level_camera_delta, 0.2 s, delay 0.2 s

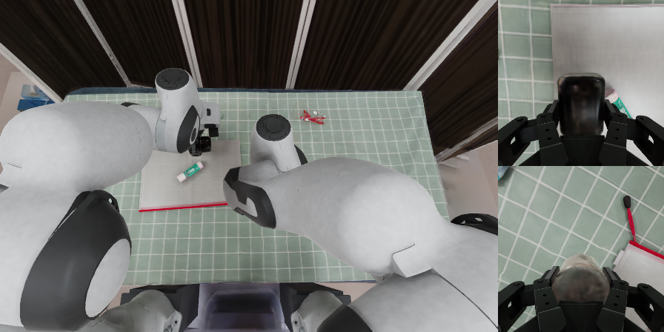R 53 799 254, 0 100 0, -89 0 -46, 52. L -157 796 365, 0 100 0, 9 0 -100, 50. Camera 880, 1 94 34, 100 -1 0

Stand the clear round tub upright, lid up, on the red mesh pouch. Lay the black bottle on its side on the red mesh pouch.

R452499497500501500460 L452497489500500500460
